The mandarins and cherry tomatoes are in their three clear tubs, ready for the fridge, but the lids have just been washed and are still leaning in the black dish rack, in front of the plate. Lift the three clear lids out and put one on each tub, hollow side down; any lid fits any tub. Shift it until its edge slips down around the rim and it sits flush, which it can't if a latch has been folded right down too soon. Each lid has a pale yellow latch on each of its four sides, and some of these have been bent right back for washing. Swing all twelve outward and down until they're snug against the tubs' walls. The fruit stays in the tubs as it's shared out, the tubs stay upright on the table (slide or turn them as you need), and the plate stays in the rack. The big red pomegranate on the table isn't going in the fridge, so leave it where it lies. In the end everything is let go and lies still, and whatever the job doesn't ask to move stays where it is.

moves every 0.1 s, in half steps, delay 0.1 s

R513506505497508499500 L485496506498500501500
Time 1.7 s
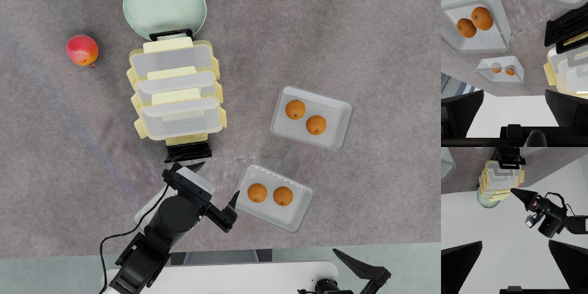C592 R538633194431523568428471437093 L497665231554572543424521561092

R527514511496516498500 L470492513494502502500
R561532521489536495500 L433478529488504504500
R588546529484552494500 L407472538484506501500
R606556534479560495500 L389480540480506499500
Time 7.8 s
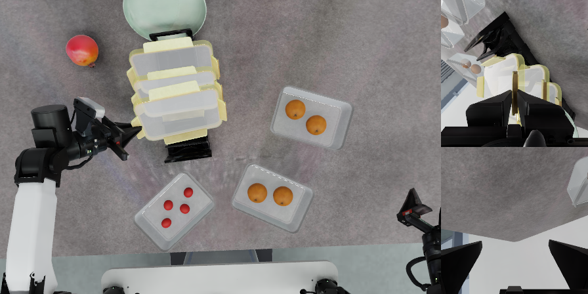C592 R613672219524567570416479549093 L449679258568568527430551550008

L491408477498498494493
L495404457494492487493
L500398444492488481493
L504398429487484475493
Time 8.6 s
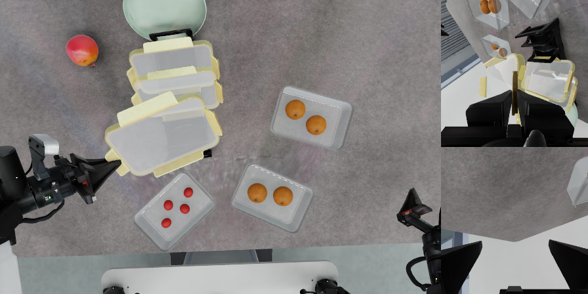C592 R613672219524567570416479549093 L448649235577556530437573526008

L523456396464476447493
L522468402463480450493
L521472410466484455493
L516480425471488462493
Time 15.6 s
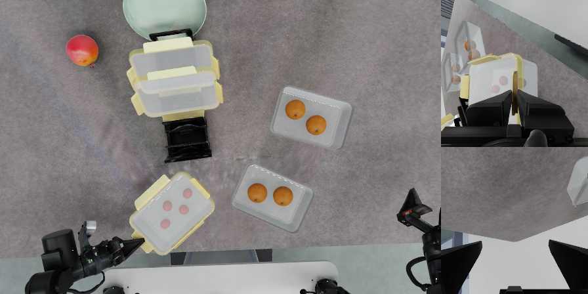C592 R613672219524567570416479549093 L448694185574565514448570450008

L492512491492500506493
L492512491493500505493
L493512490495498506493
L493512490493498507493
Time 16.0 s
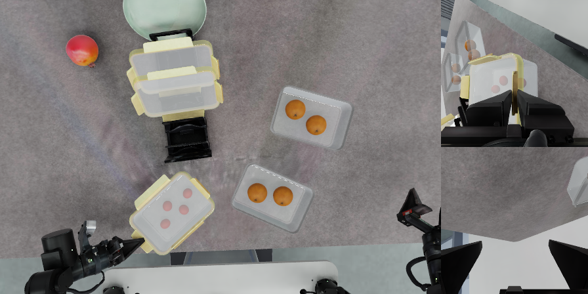C592 R613672219524567570416479549093 L448694185575565514448570451008

L494512492492498506493
L494512492492498506493
L494512492493500507493
L494512492493500507493
L492512491493498507493
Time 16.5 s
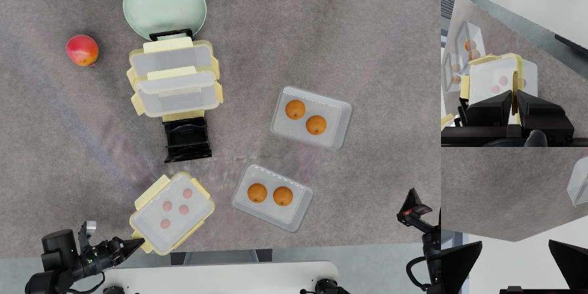C592 R613672219524567570416479549093 L449694185575565514448570451008

L492512491493498507493
L492512491493498507493
L492512491493498507540
L492512491493498507540
L487500492492498506540
L486484490493498505540
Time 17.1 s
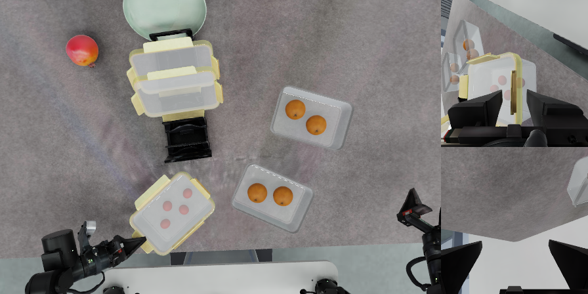C592 R613672219524567570416479549093 L447695185573567513447568449049

L484462494495500503540
L481448494493500505529
L487446502480496506513
L495450506467492508500
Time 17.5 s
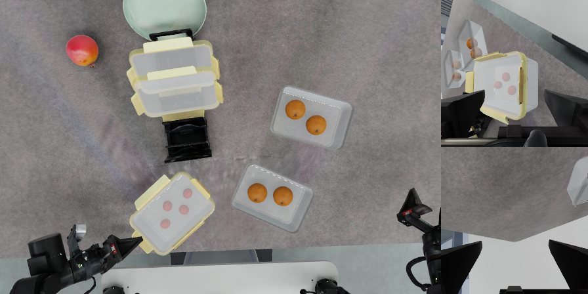C592 R613672219524567570416479549093 L445685185572569512447565446091

L504460519453480516500
L508466526443470520500
L510480532442458525500
L510492532442452528500
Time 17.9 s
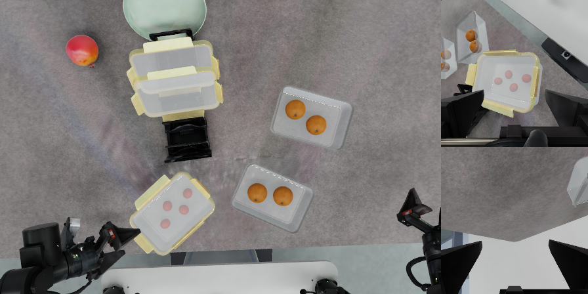C592 R613672219524567570416479549093 L447677191563577501451542424092

L508508533447446529500
L507518534451442531500
L504528534462444529500
L501532533471448528500
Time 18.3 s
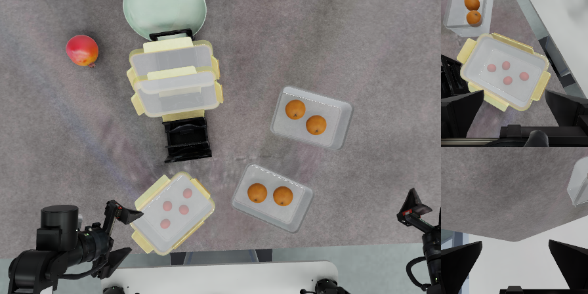C592 R613672219524567570416479549093 L449678197552585495470513406092

L496536522480462521500
L495536513487474514500
L493532505493486507500
L493526500495494506500
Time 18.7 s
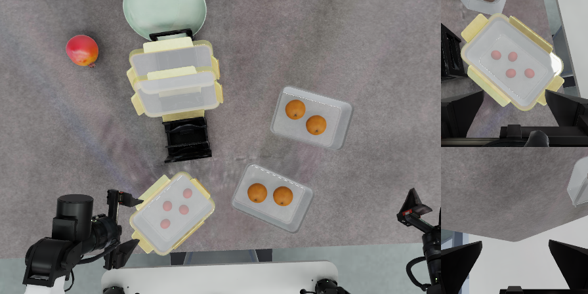C592 R613672219524567570416479549093 L450684201545589496490501400092

L492516498496498505500
L493510497
L493508497
L493508497
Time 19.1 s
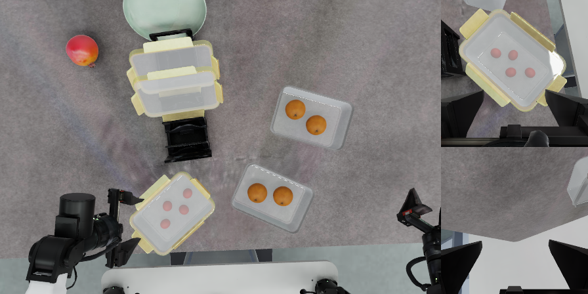C592 R613672219524567570416479549093 L450685201544590496490501400092

L493508497
L493508497
L495508496
L495506496
L496504498
L498502497
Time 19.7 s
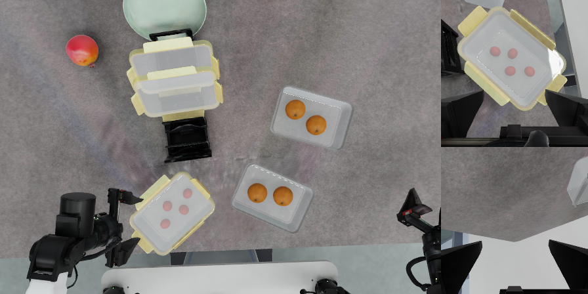C592 R613672219524567570416479549093 L449686201543590496491500400092

hold
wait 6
L500504500
L500506500
L497510499
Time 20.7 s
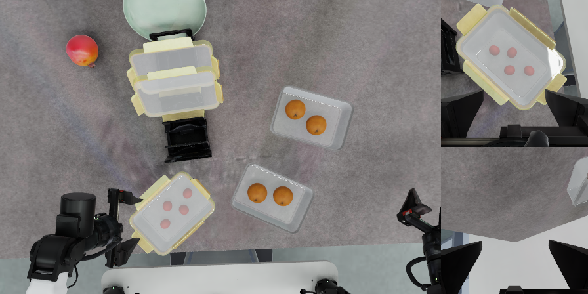C592 R613672219524567570416479549093 L449686200543590495491499400092

L494514499
L489518498
L482516495
L478516493
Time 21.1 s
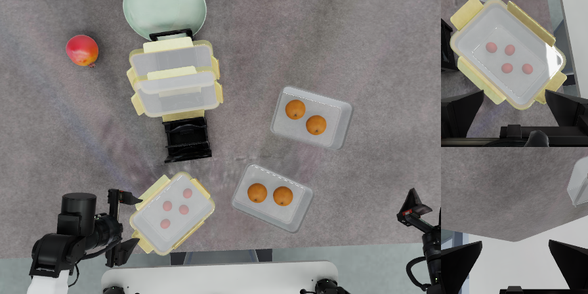C592 R613672219524567570416479549093 L447689199543590495492498400092

L478514493
L479522495
L482526495
L492534498
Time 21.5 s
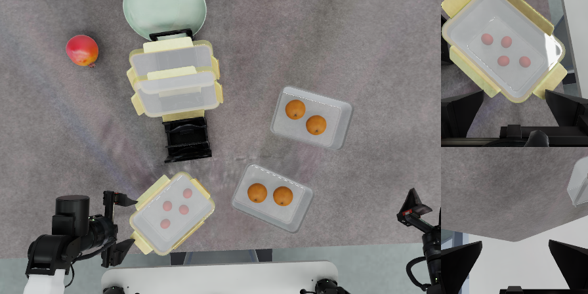C592 R613672219524567570416479549093 L444693197543590494492498400092

L498540501
L506536498
L513532494
L520526491
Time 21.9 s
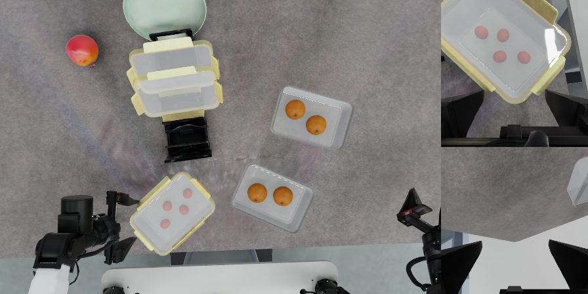C592 R613672219524567570416479549093 L444700196543590495491498400092

L523522491
L522518504
L524518513
L521516517
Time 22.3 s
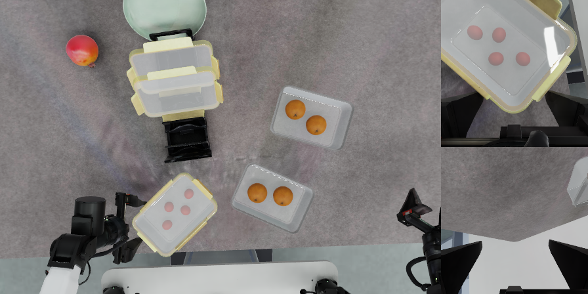C592 R613672219524567570416479549093 L448704195542591495491498400092

L516512516
L510504510
L506500508
L505498507
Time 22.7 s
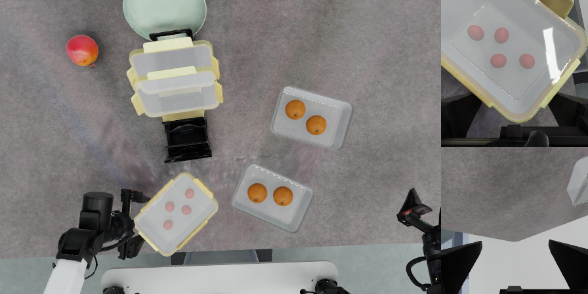C592 R613672219524567570416479549093 L450706196541591494491498400092

L505498507
L505498507
L505498507
L505498507
L505498507
L503498505
L502496503
L502498503
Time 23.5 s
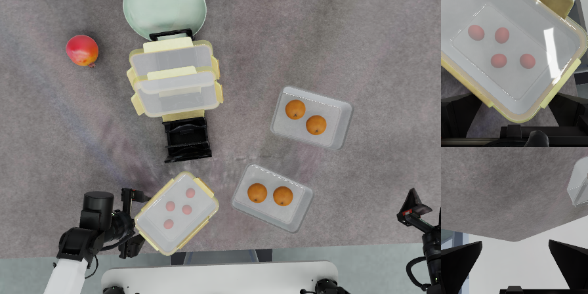C592 R613672219524567570416479549093 L450706197542591495491499400092

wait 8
L494494499
L490490500
L479474498
L471460496
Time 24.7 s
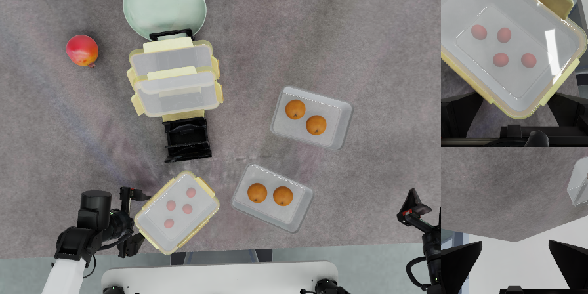C592 R613672219524567570416479549093 L449704198543590496492500400092

L474436494
L483420490498504504500
L513414494492508513500
L537420497487512524500
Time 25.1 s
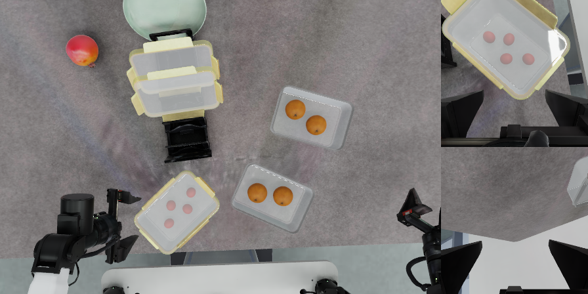C592 R613672219524567570416479549093 L447689200542591496490501401092

L568442507485510537500
L584460512487504548500
L592482517496496551500
L587496520504488551500
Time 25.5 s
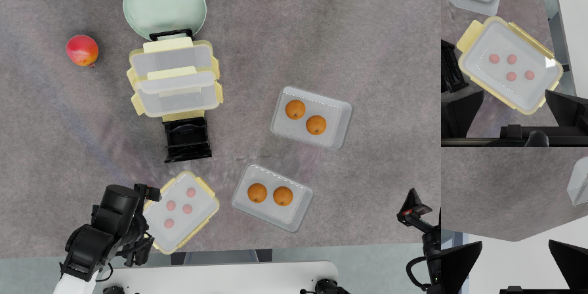C592 R613672219524567570416479549093 L466679204520598490483493402092

L574514522511484544500
L565528523515482539500
L541538518512486528500
L524544513508490519500
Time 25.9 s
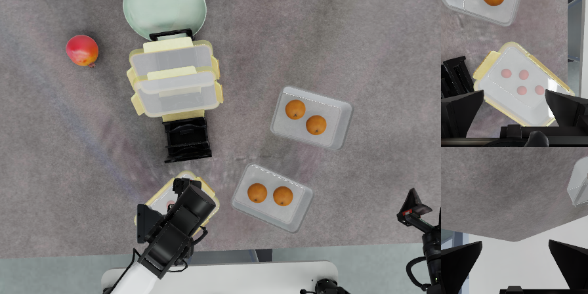C592 R613672219524567570416479549093 L481683207499600497490497401092

L510538508505494511500
L511534502503496508500
L515524494502498506500
L519516489502500506500
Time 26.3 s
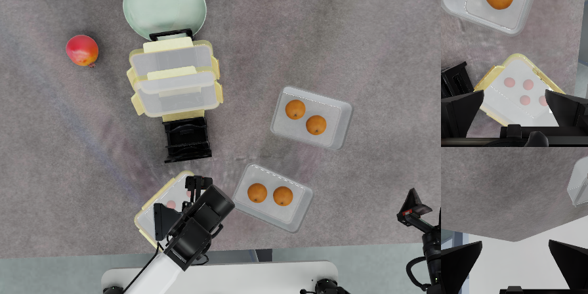C592 R613672219524567570416479549093 L485688208497600499493499400092

L521512485500500507500
L524512486
L522518490
L522522492
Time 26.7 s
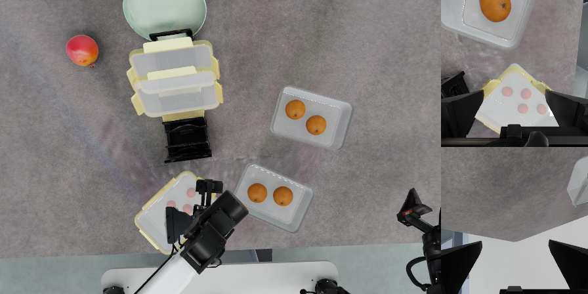C592 R613672219524567570416479549093 L490690206496600500493500400092

L517530496
L512536499
L498544504
L488550504
